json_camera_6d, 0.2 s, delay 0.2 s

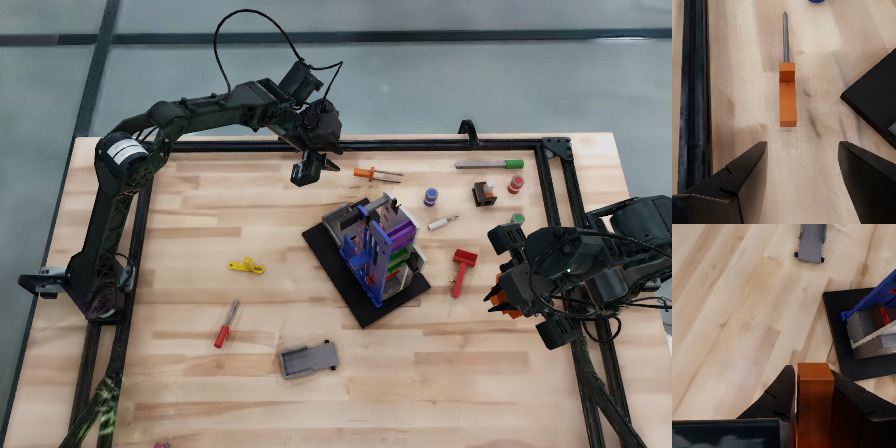R 243 120 845, -57 48 67, -38 -88 30, 12. L 0 -132 1131, 66 40 64, -14 90 -41, 37. Camera 1041, -1 -43 -90
{"right": {"position": [0.243, 0.120, 0.845], "rotation": [-0.726, 0.083, -0.682, -0.381, -0.875, 0.298], "gripper": 0.012}, "left": {"position": [0.000, -0.132, 1.131], "rotation": [0.741, -0.178, -0.647, -0.144, 0.899, -0.413], "gripper": 0.037}}

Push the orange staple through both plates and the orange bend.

{"right": {"position": [0.251, 0.117, 0.848], "rotation": [-0.735, 0.079, -0.674, -0.371, -0.878, 0.302], "gripper": 0.000}, "left": {"position": [0.004, -0.131, 1.138], "rotation": [0.741, -0.185, -0.646, -0.144, 0.895, -0.422], "gripper": 0.037}}
